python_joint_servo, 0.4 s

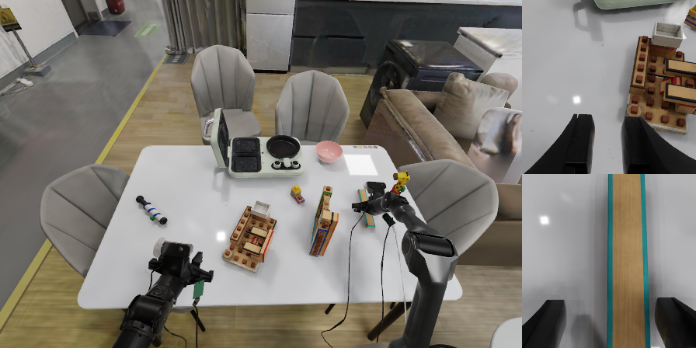R joints -15 126 -92 14 31 -17, 525 -386 30, 49 -1 -87, -9 -99 -5, 59. L joints -17 41 -33 3 30 -3, 241 238 227, 81 -16 -57, -21 -98 -2, 17. Camera -74 79 875, 69 -4 -73, -3 -100 2
right.servo_j([-0.259, 2.207, -1.605, 0.240, 0.542, -0.302])
right.gripper.move(0.059)
left.servo_j([-0.298, 0.719, -0.571, 0.055, 0.521, -0.059])
left.gripper.move(0.017)

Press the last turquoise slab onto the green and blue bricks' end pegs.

right.servo_j([-0.267, 2.168, -1.606, 0.222, 0.430, -0.308])
right.gripper.move(0.060)
